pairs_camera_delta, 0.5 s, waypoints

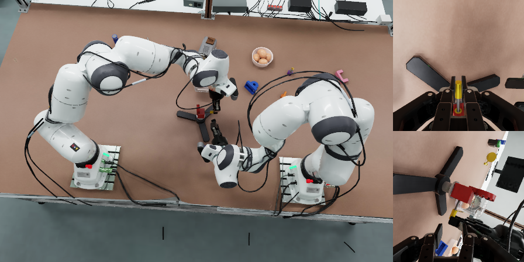R 91 -35 1258, -11 -71 69, -36 -62 -70, 38. L 97 -104 1316, 1 60 80, 7 80 -60, 12. Camera 1276, 1 -36 -93

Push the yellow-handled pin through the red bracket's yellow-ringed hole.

R: position x=-44 y=+12 z=-6 rotation rx=+11.0 ry=+19.5 rz=-14.0 grip=+1 | L: position x=+0 y=+0 z=+0 rotation rx=-0.1 ry=-0.3 rz=+0.1 grip=-12
